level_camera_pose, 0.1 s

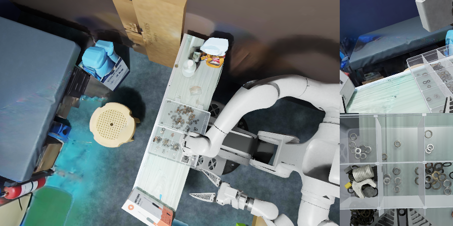R 90 1225 -36, -1 100 -1, -95 0 30, 9. L 128 1120 -226, -88 37 30, 42 30 86, 119. Camera 1278, 0 99 10, 100 0 0
R522806241499600499405500530009 L532780194412537530542530586119

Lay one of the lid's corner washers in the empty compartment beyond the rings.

R523810241500600500405500530009
